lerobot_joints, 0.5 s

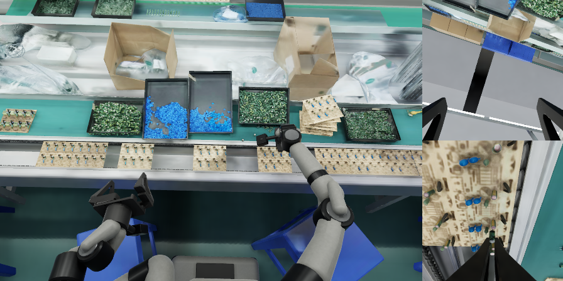R joints -69 33 -64 -64 -16 20 -80, 566 -259 18, 0 -17 -99, 100 4 -1, 5. L joints 32 75 126 -135 21 -46 -84, 277 255 380, 93 3 -37, -15 94 -30, 89. Camera 42 46 1064, 47 0 -88, 3 -100 2
{"right_j1.pos": -69.4, "right_j2.pos": 32.6, "right_j3.pos": -63.7, "right_j4.pos": -63.8, "right_j5.pos": -16.3, "right_j6.pos": 20.1, "right_j7.pos": -80.2, "right_grip.pos": 5, "left_j1.pos": 31.7, "left_j2.pos": 75.0, "left_j3.pos": 126.4, "left_j4.pos": -135.1, "left_j5.pos": 20.9, "left_j6.pos": -46.1, "left_j7.pos": -84.3, "left_grip.pos": 99}

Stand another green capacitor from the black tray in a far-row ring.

{"right_j1.pos": -68.3, "right_j2.pos": 32.2, "right_j3.pos": -63.9, "right_j4.pos": -63.5, "right_j5.pos": -16.7, "right_j6.pos": 20.4, "right_j7.pos": -78.5, "right_grip.pos": 0, "left_j1.pos": 31.7, "left_j2.pos": 75.0, "left_j3.pos": 126.4, "left_j4.pos": -135.1, "left_j5.pos": 20.9, "left_j6.pos": -46.1, "left_j7.pos": -84.3, "left_grip.pos": 99}
